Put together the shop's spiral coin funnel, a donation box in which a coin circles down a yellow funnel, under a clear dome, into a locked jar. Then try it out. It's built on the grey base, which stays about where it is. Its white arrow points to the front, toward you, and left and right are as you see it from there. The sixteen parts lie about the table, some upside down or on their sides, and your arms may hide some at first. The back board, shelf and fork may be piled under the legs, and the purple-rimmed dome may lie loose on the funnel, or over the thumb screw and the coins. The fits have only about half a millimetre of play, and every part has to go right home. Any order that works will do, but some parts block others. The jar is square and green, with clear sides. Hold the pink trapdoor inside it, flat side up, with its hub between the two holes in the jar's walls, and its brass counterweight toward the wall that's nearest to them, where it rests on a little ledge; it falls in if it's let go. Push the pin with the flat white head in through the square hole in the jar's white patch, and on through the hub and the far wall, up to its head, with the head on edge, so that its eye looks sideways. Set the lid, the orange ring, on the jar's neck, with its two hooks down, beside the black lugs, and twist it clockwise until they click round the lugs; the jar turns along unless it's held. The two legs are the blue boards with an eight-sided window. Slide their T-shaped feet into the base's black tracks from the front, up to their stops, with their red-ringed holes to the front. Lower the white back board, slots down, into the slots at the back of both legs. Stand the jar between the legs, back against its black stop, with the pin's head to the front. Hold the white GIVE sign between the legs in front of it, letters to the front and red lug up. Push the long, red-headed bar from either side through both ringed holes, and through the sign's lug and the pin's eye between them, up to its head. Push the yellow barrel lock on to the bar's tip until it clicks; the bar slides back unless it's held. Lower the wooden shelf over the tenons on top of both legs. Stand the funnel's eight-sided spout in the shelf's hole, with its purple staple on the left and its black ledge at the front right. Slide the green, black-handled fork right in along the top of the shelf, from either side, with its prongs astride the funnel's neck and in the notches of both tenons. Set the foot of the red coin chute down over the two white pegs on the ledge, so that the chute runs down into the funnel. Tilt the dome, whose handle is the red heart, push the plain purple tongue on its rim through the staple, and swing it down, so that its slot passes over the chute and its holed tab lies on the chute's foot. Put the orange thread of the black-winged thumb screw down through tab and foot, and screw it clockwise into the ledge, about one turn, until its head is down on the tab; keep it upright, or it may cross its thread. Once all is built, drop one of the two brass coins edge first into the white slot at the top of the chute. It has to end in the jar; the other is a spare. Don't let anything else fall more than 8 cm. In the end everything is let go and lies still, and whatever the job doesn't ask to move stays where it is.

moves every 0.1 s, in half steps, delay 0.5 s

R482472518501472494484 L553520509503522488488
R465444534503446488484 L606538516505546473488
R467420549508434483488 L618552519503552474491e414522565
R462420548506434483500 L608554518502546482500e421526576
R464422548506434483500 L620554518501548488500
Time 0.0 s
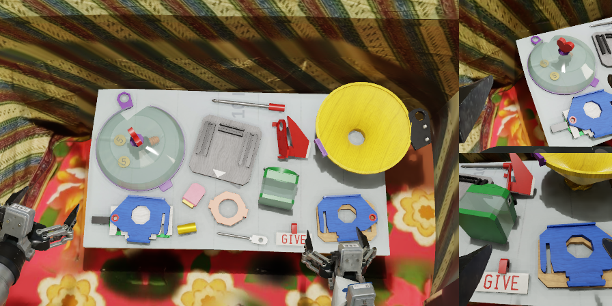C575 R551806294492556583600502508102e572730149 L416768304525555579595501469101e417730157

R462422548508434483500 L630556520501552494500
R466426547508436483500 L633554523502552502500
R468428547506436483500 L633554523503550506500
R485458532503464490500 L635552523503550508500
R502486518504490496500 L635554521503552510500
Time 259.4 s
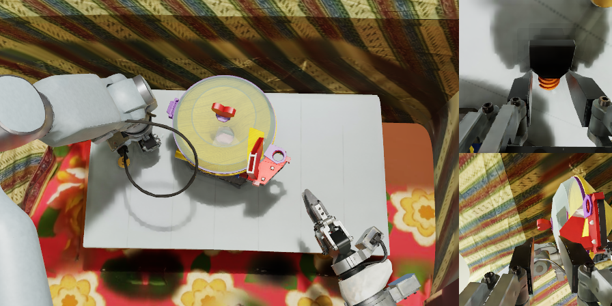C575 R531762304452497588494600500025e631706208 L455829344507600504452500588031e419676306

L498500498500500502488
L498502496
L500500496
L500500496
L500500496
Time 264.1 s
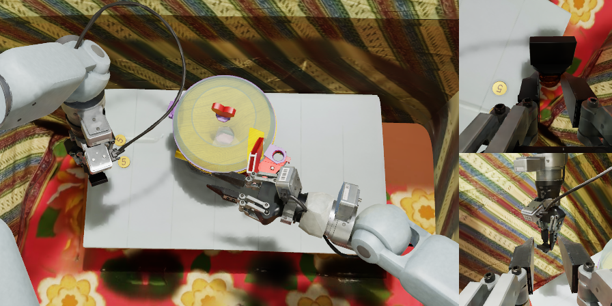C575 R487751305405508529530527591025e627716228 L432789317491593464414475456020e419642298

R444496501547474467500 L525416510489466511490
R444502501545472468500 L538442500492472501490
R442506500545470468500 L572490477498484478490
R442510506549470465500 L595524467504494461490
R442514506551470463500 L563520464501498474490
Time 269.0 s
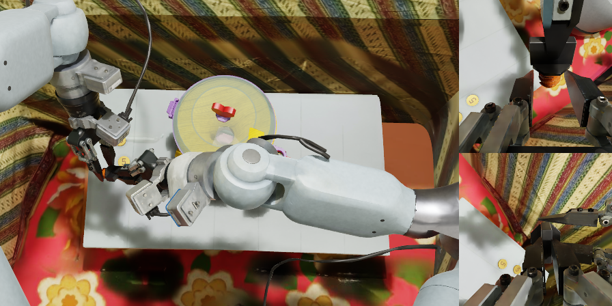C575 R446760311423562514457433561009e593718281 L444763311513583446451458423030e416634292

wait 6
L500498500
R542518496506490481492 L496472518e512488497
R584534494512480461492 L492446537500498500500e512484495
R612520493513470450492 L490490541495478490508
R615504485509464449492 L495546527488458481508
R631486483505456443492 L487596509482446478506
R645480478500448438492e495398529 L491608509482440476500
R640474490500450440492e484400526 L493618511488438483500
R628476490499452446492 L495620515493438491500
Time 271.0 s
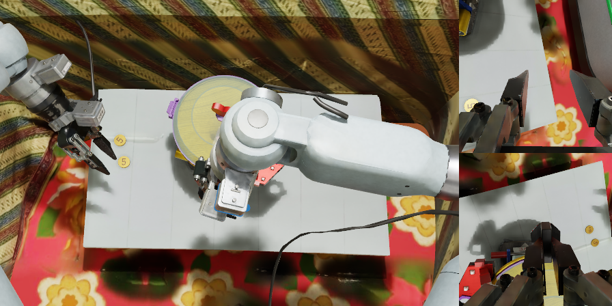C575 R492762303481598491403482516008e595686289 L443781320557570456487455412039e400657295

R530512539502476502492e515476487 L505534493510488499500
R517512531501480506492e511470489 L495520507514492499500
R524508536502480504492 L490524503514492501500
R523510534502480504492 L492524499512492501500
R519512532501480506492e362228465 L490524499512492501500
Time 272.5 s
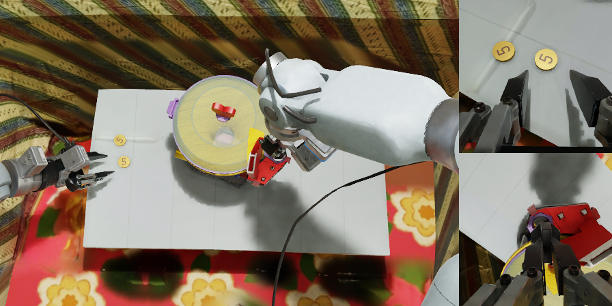C575 R522772326502600500429501430008e573631285 L432820333563571532545500411039e379680281

L502504500
L506508501
L508512503
L507508505e491514489
L507506505e489514485
L507506505
L509510505
L504508504
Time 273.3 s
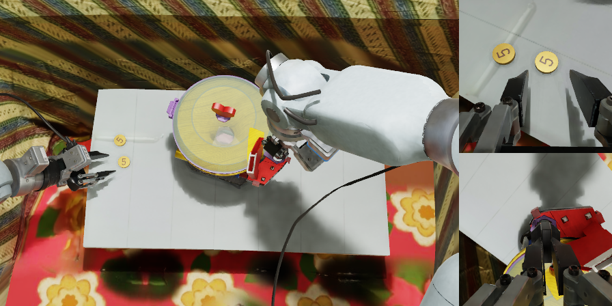C575 R523772326503600500429502429008e572631285 L432821333563571532545500411039e379681281

L505506506
L507508505e495514492
L511510507e495516492
L504506504
L504506504
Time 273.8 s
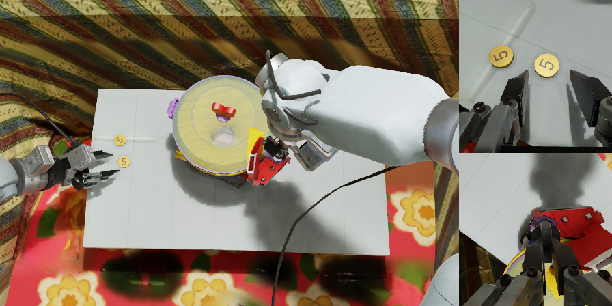C575 R523772326502600500429502429008e572631285 L434823334563571532545500411039e378684280

L504510504
L509510505
L506506503
L507506505e495512494
L507510505e495516494
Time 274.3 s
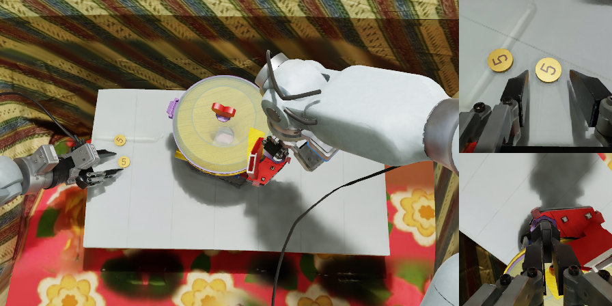C575 R523772326502600500429502429008e572631285 L435825335563571532545500411039e378686280

L507510505
L504508502
L504504502
hold
hold
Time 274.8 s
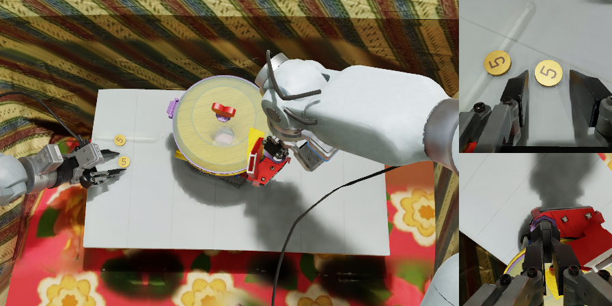C575 R523772326502600500429502429008e572631285 L437827336563571532545501411039e378688280

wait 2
L498500500500500500481
L498498500500500500481
L500498500500500500486
L500498500500500500494
L500498500500500500494
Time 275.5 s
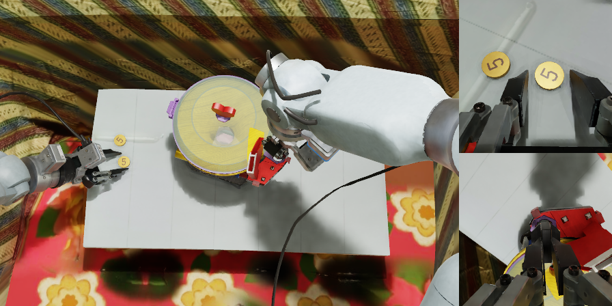C575 R523772326502600500429502429008e572631285 L438828336563571532545500411039e379690280

L500498500500500500494
R500506500500484500492 L500498500500500500504
R498510500500466498492
R496512496498470500492e476496504
R494510499498478500492e462484502
R504508504500472498492
R502508504500466500492
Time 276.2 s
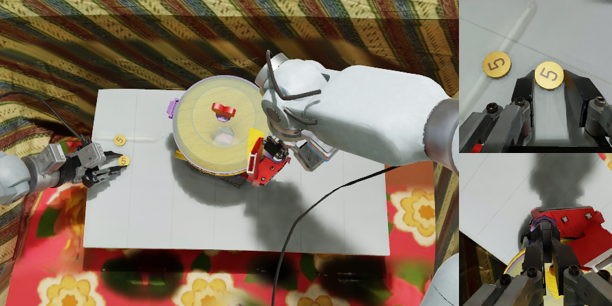C575 R523772326503600500431502427009e572631285 L438828336563571532545501411027e379690280

R500508500500460500492e478492500
R500506500500454500492e472488499
R502502500500448498492
R502504498498450498492
R500504498498450498492
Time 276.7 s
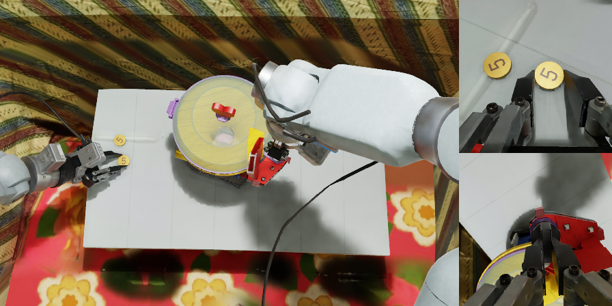C575 R522775326503600500454502411009e569631285 L438827336563571532545501411027e378689280

R502504500500450500492e516510502
R502504500500450500492e531516505
R496506496498450502492
R493506495498448500492
R500504498500450498492e518514504
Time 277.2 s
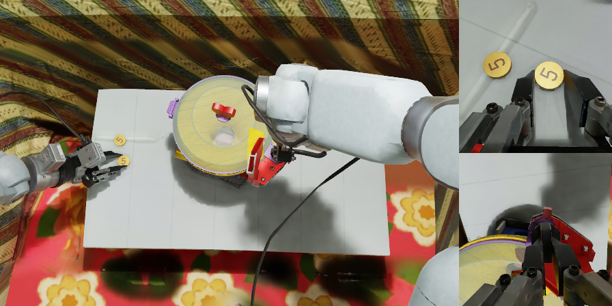C575 R522776325502600501496501400009e565629285 L438828336563571532545501411027e378689280

R500504498500450500492e531520505
R496506496498454502492
R497506494498458500492
R500508496498462498492e519518506
R500504498500480498492e523520506
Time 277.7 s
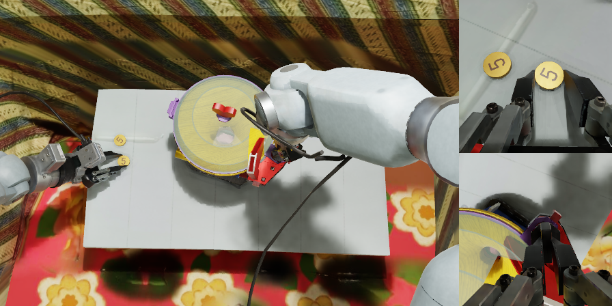C575 R522777325502600502542501409009e567631286 L438828336563571532545501411027e378689280

R496504498
hold
hold
hold
R500502498500524500492
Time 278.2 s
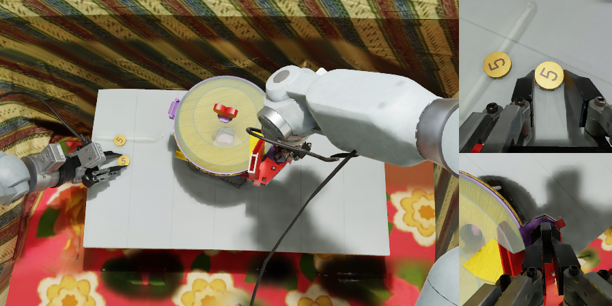C575 R522778324502600503573501431009e571634287 L438828336563571532545501411027e378689280

R500502498500550500492
R500500496502560500492
R500500496502560500492e535530505
R500502496500558500492e535532505
R498504498498560500492
R498502500500554500492
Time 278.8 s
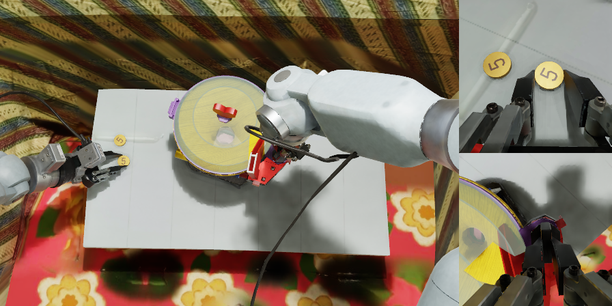C575 R522778324502600503564501423009e574636287 L438828336563571532545501411027e378689280

R500500500500548500492
R500500498500546500492e492496501
R498502500500546500492e470476501
R504500504502544498492
R506500503502546498492
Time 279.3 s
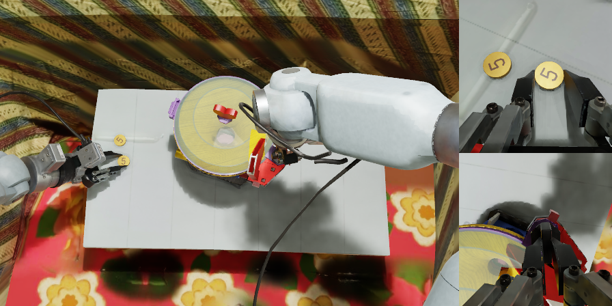C575 R522778325504600502514501401009e579641288 L438828336563571532545501411027e378689280

R504500502500546498492e458470498
R504500504500544498492e460472498
R504500504502546498492
R504500504502546498492
R504500502500546498492e466480497
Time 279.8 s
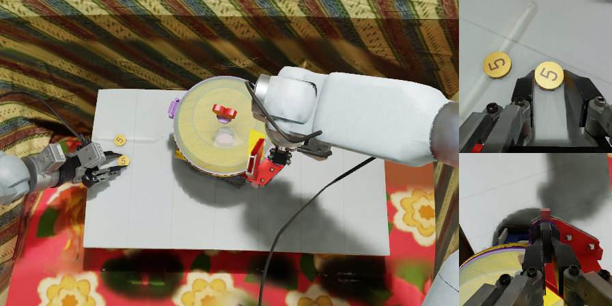C575 R522778325503600500471501404009e578640288 L438828336563571532545501411027e378689280

R504500504500546498492e464480497
R504500504502546498492
R504500504502546498492
R504500504502546498492
R504500504500546498492e516512502
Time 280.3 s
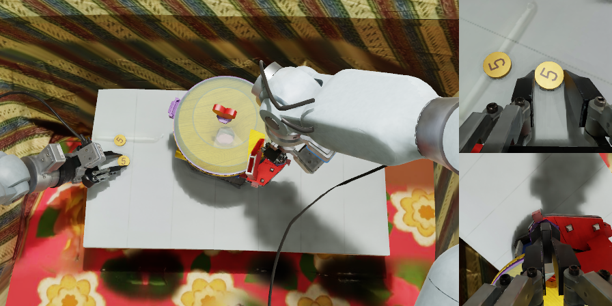C575 R523778325503600498433501426009e571635288 L438828336563571532545501411027e378689280

R504502504500566498492e533520505
R498502502500588500492
R498502502502592500492
R502502504502592498492e545528504
R502502500500592498492e563542504
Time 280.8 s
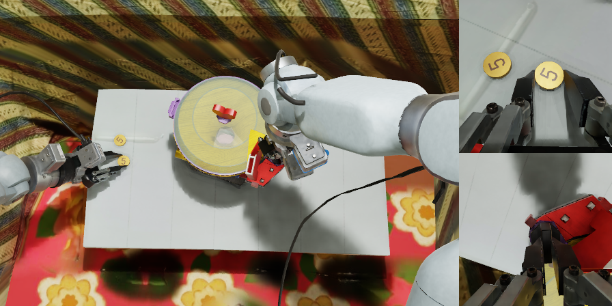C575 R524779325503600497408502461009e566632287 L438828336563571532545501411027e378689280

R498502498500594502492
R496500500500594502492
R500502500500594500492
R500502500500552500492e530528501
R498500498500512500492e520520502
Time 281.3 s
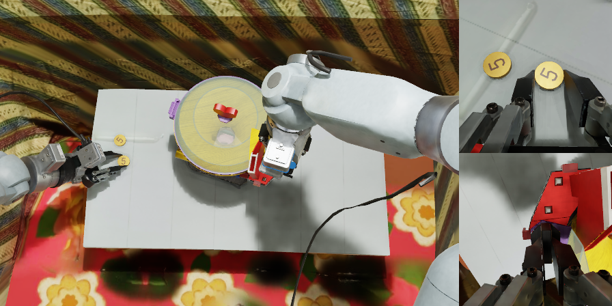C575 R525779325501600497408502540009e573637288 L438828336563571532545501411027e378689280

hold
hold
hold
hold
R502500500500500500537
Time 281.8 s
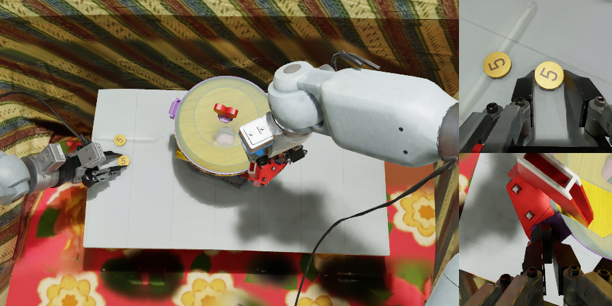C575 R525779324498600497453501588009e582643288 L438828336563571532545501411027e378689280

R502500500500500500537
R500500502500500500531
R500498502500500500512
R500498502500454500500
R500498504500410500500
R502498504500396498500
